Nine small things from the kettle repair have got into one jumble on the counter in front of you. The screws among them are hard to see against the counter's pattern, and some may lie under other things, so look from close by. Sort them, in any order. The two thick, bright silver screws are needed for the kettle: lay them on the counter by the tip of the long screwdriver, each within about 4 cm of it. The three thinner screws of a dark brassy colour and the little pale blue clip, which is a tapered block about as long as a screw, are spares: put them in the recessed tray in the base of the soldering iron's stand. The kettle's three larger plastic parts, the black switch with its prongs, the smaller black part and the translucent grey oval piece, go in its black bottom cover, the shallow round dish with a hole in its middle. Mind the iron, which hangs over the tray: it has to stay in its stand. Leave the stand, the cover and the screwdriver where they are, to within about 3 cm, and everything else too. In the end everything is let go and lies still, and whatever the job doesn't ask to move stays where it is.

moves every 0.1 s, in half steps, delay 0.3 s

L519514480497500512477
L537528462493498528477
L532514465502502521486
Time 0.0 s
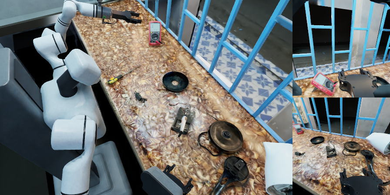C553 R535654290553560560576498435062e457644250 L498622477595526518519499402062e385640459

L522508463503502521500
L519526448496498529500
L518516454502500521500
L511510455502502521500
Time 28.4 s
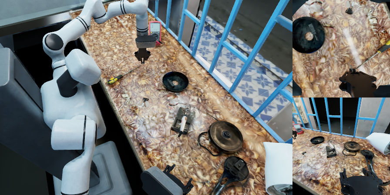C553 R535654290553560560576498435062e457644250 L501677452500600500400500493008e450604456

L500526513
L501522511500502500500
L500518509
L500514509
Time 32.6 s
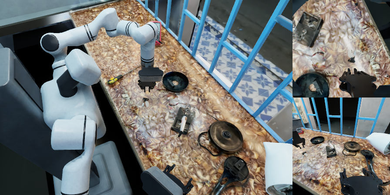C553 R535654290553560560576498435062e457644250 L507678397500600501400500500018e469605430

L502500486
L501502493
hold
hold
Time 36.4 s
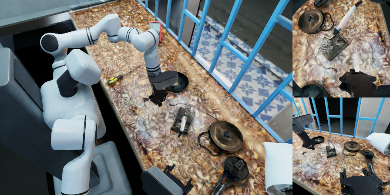C553 R535654290553560560576498435062e457644250 L524677373520596481410510457005e471609425

L540494454481468489500
L539498452483470488500
L539502457484470490500
L519502471491484495500
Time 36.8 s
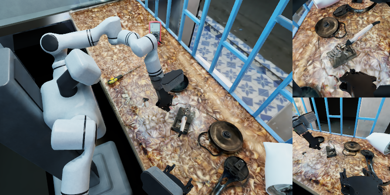C553 R535654290553560560576498435062e457644250 L533676364532592476425509434005e472611423

L516504474493486495500
L525506474490480494500
L522508472490484494500
L511506481495490498500
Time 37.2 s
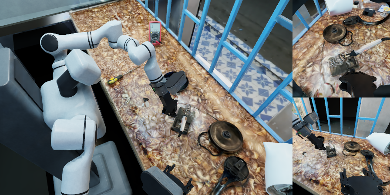C553 R535654290553560560576498435062e457644250 L540676357542587475439506421005e472613420

L506510488497494499500
L507514492496490497500e499522494
L505516493496492497500e498524496
L500516491495494498500
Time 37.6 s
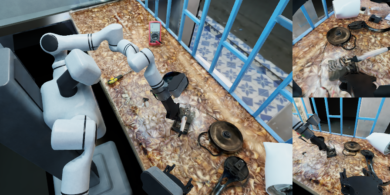C553 R535654290553560560576498435062e457644250 L543678353548584475448504414005e473615417

L503512492495494498500
L504512494497494499500
L504512494497494499500
L503508496
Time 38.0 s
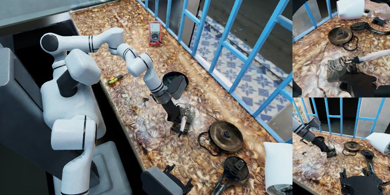C553 R535654290553560560576498435062e457644250 L545680352551583476454502411005e473619416

hold
hold
hold
hold
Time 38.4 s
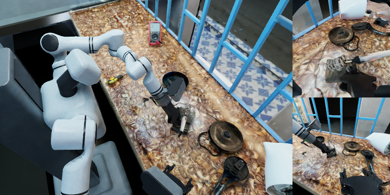C553 R535654290553560560576498435062e457644250 L545682351552582476457501410005e473620416

L500498500500498500514
L500498500499498498509
L488480508504506503505
L475464517507512505500
L468464535511518508500
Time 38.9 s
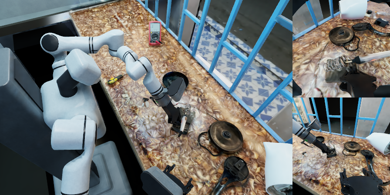C553 R535654290553560560576498435062e457644250 L546682351552582476457501410011e473620416

L455478549514526511500
L470488539509514509500
L470492539511514508500
L455496544514524511500
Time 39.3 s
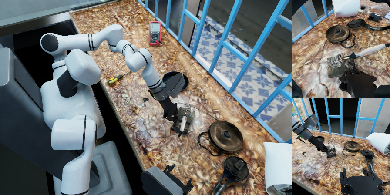C553 R535654290553560560576498435062e457644250 L539677355545586475445504416014e473616419

L469494537511516508500
L470496539511516508500
L456498546515524513500
L469498537509514509500
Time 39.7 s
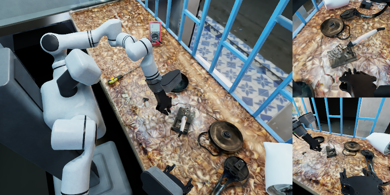C553 R535654290553560560576498435062e457644250 L531676363535591477433507426014e471613424

L469498537511514508500
L456502546515524513500
L468500535511516508500
L469500537511514508500
